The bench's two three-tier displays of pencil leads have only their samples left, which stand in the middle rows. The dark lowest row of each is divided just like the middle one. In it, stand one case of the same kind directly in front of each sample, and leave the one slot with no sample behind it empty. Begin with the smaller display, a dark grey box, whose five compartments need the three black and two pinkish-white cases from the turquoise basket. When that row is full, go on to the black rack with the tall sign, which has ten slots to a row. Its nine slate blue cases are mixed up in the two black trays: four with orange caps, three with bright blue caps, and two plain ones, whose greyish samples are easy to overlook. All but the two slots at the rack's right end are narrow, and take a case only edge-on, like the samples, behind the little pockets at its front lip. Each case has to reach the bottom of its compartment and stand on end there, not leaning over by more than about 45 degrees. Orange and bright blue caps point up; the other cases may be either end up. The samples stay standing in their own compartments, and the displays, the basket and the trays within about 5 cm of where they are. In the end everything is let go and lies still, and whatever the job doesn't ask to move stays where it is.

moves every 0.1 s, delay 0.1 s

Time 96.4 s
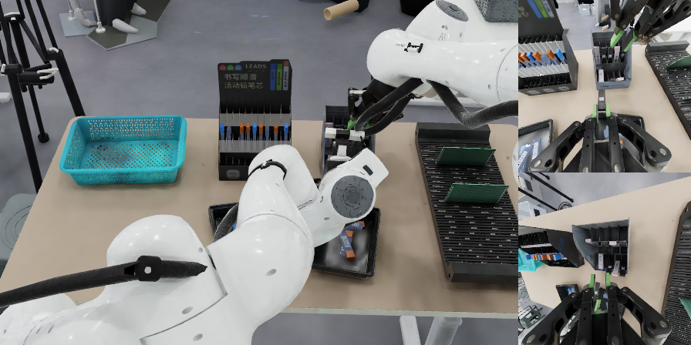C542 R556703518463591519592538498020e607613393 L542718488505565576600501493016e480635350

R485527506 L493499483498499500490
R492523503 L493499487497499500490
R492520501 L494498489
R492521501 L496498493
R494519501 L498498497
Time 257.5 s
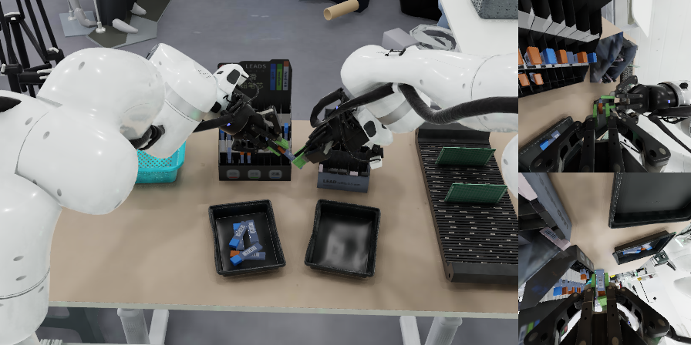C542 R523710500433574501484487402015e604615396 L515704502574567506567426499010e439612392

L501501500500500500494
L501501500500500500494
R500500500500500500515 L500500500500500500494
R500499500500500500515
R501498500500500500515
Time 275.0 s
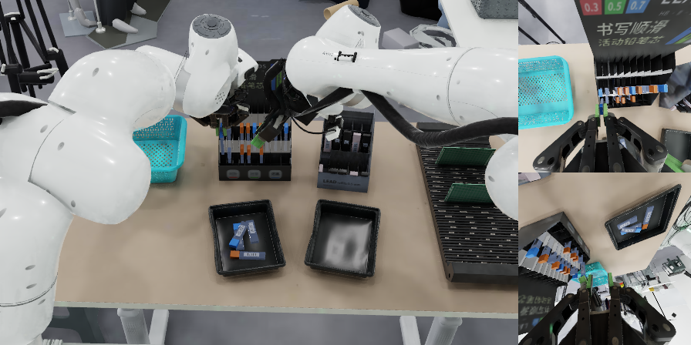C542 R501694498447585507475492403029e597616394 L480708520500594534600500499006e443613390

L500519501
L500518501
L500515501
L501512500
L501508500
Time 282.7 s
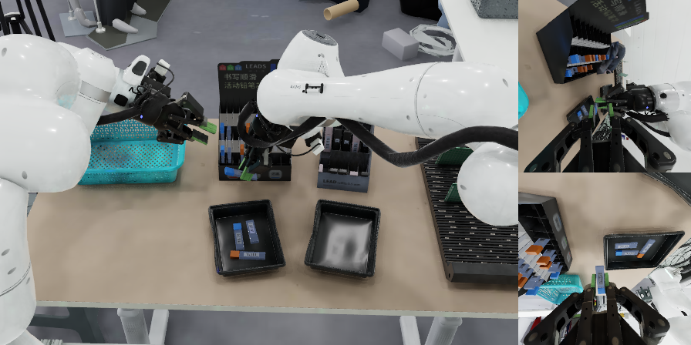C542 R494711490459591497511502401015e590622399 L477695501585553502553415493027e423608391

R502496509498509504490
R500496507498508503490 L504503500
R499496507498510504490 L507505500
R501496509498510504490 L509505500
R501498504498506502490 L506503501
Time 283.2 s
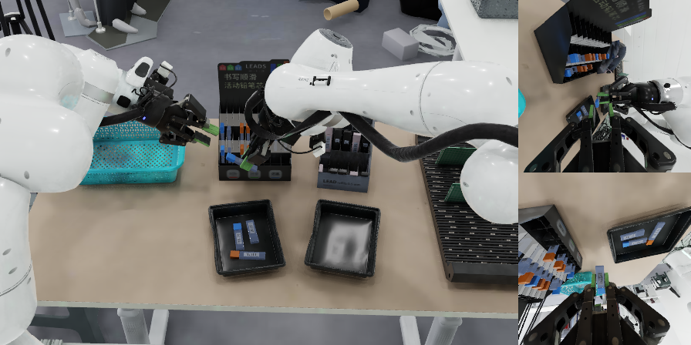C542 R494709496452588502492498400015e591622399 L478696501585553501553415493027e424609391

R500497504498506502490 L505503501
R500497506498508503490 L506504501
R500497507498509504490 L508505501
R500497505498508504490 L507503501
R500498502499504502490 L503502501
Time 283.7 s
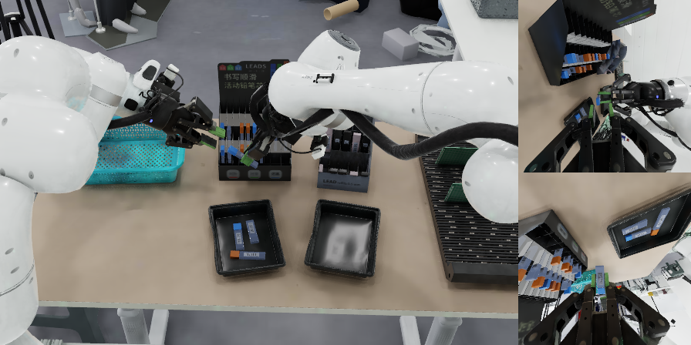C542 R495708499448585506477493403015e592621399 L481698501585553501553416493027e425609392

hold
hold
hold
hold
hold
hold
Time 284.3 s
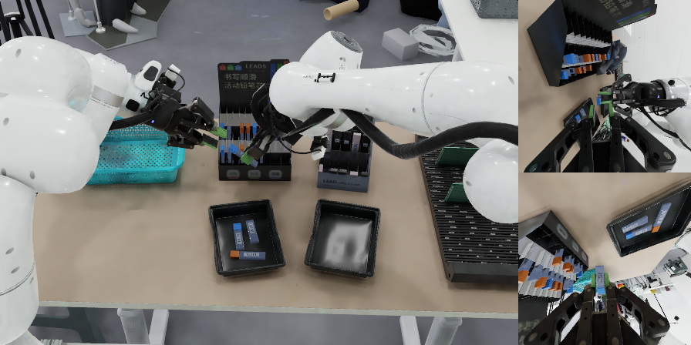C542 R495707499448585507475492404015e592621398 L482698501585553501553415493027e426609392

hold
hold
L504505500
L509510500
L511512501
L511510501
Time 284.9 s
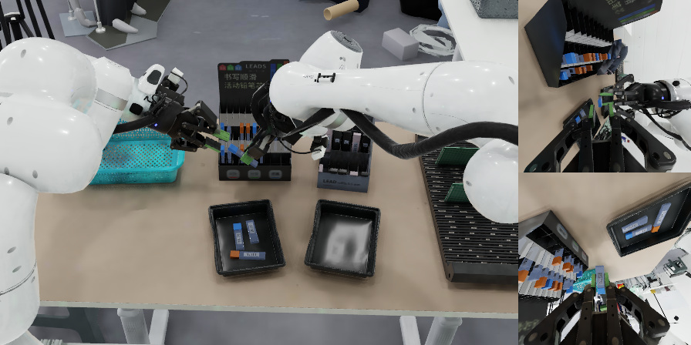C542 R495707499448585507475492403015e592621398 L484701501585553501553415493027e427610393

L509506501
L509505501
L506503501501500500473
L503501501501500500473
L501500501500500500477
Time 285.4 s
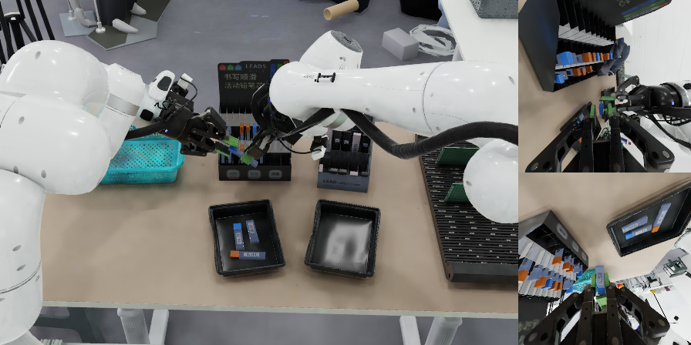C542 R495707499448585507475492403015e592621398 L488704502585553502553415493019e429611395

L501500500500500500487
L501500500500500500494
L501500500500500500494
R500500500500501500515 L501500500500500500494
R500499500500501500515 L501499500
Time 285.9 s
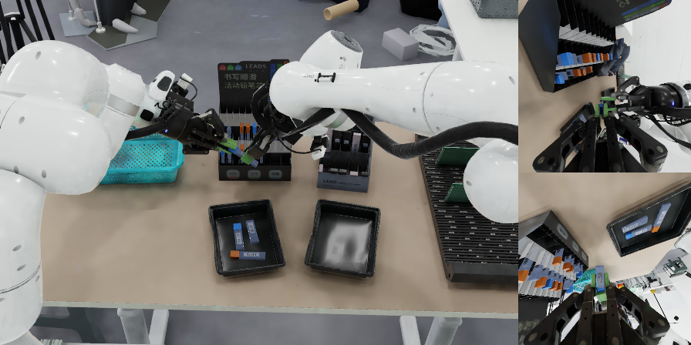C542 R495707499448585507475492403015e592621398 L488704502585553502553415493006e429611395

R501498500500500500515 L500499500
R502497500500500500507
R508489499 L492501503502498507494
R513481498 L487502505503497514494
R518480491 L495498507504496519494
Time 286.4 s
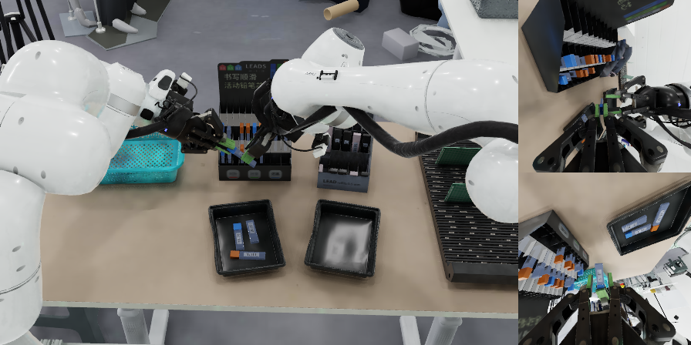C542 R496704499447585507475492404029e593620397 L486704503581558504558419492006e429610394

R519485485 L505495508504496518494
R517493482 L511496511505496518494
R515495482 L510496511505496518494
R514497484 L508496511505496518494
R514497485 L508495511505495518494
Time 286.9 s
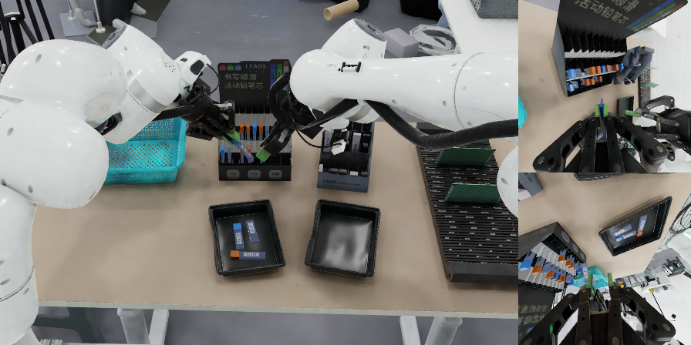C542 R505698492448585507475492404029e599613389 L489702508558580515581442491006e431609388

R512496487 L508496511504495518494
R511496487 L508495512504496519494
R510497488 L509495512504496519494
R510498489 L508495513505495519494
R506499494 L508495512505495518494
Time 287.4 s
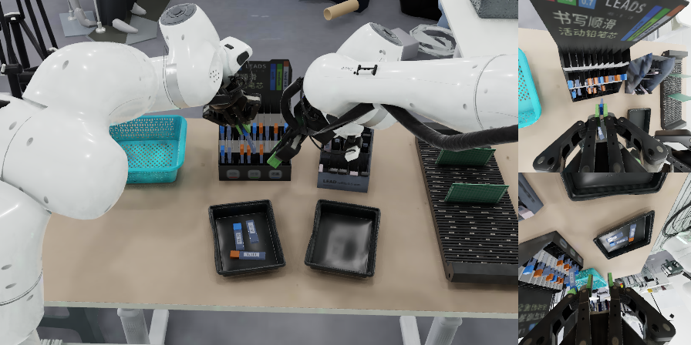C542 R510697485448585507475492404029e603609383 L495700514529592526596472494006e438610388

R502500498 L507494511505495517494
L503496507503497511494
L502499507502498509494
L501501507501498507494
L505500508502498508494
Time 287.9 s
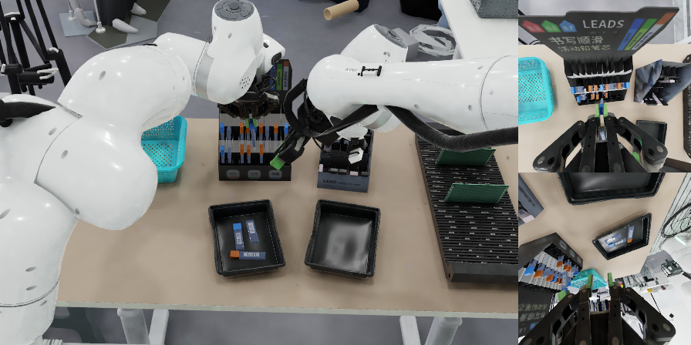C542 R511696484448585507475492404029e604609381 L498699518507594533600494498006e446614389

L504500504501499505494
L498502504
L498504502
L501507502
L502507503
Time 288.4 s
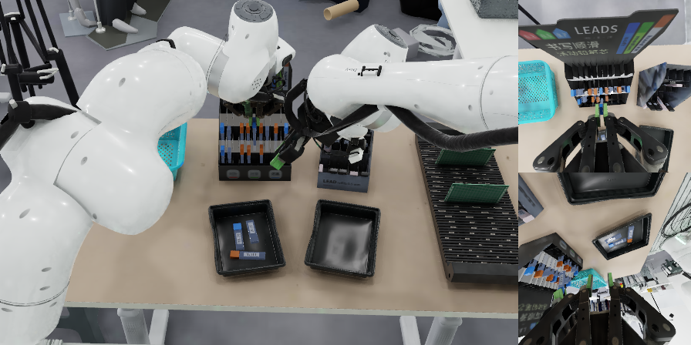C542 R511696484447585507475492404029e604609381 L499700520500594534600500499006e450616391

L501503502
Le495499503
Le495498502
L498500501
hold
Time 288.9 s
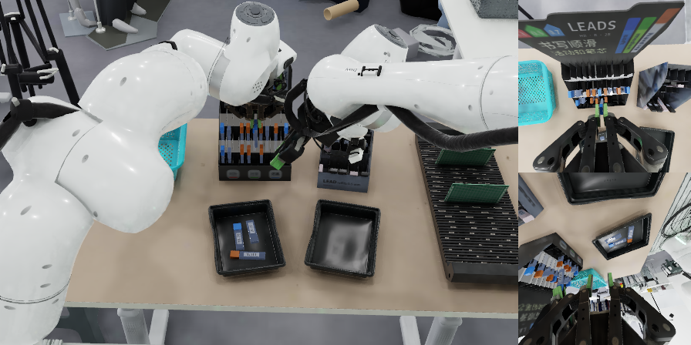C542 R511696484447585507475492404029e604609381 L499701520501594534600500499006e450617392

hold
hold
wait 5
L500504500
L500508501
L500514501
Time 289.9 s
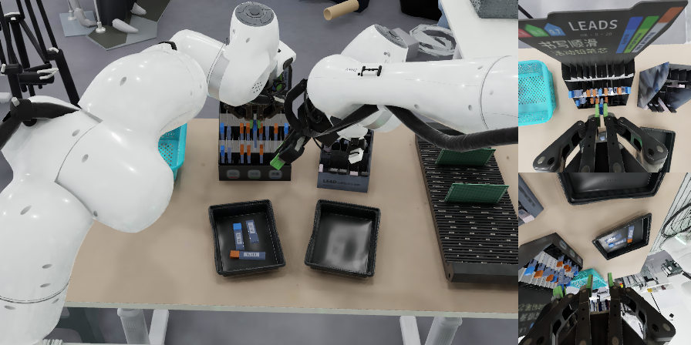C542 R511696484447585507475492404029e604609381 L499702520500594534600500499006e450617392

L500517501
L501517500
L501516500
L501516500
L500516500
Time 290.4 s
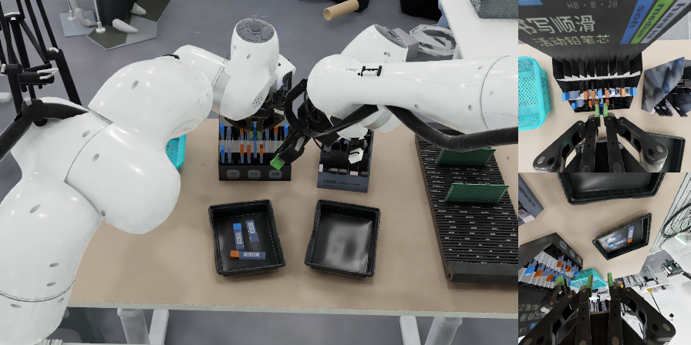C542 R511696484447585507475492404029e604609381 L499711520500594534600500499006e452619393

L500514501
L501510501
L501506500
L501504500
L500503500500500500514
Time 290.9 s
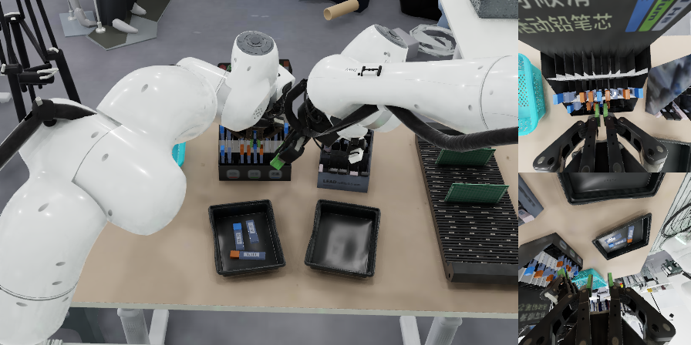C542 R511696484447585507475492404029e604609381 L499716520500594534600500499006e453620394

L500502500500500500511
L501501500500500500510
L501499500
L501489497
L500479494
